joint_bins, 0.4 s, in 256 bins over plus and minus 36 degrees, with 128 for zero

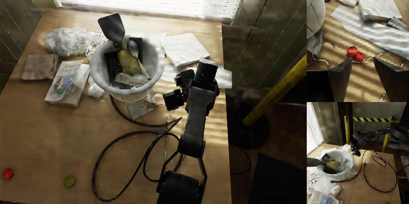R joints -11 140 112 -27 -14 -31, 597 -73 65, 59 13 -80, 38 -92 13, 43. Camera 152 2 765, 49 6 -87, 12 -99 0

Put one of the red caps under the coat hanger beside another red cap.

141 152 147 136 136 139 127
